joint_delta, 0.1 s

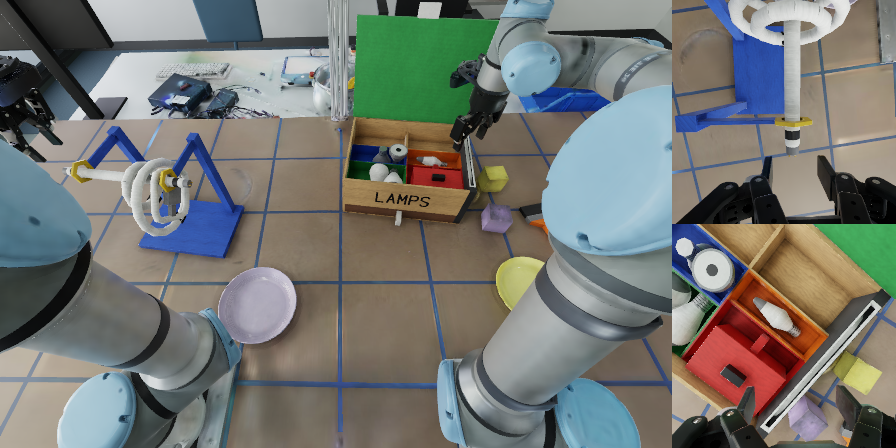R joints 80 -74 90 -107 -90 -41, 610 -330 215, 0 0 -100, 54 -84 0, 80. L joints -48 -88 -89 -92 90 -221, 449 594 353, 0 0 -100, -99 14 0, 46. Camera 1 -5 750, 55 3 -83, 1 -100 -2

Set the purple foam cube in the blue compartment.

R401435651414501670500 L500500500500500500499
